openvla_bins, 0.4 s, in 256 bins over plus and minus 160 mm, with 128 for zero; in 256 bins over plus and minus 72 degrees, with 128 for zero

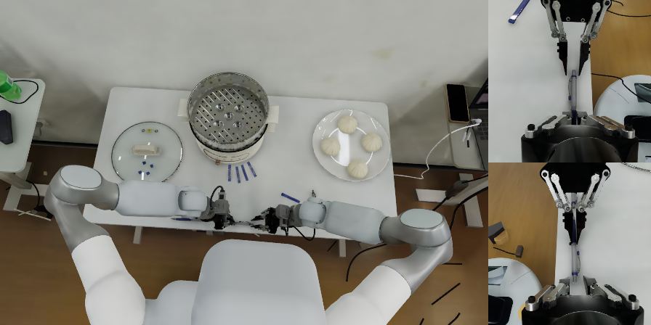R 35 229 1379, -65 22 73, 7 -93 35, 21. L -42 226 1378, 41 34 84, -6 93 -35, 8. Camera 1381, 1 -35 -93

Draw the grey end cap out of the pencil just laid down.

128 128 128 128 128 127 0 128 128 128 128 128 128 0
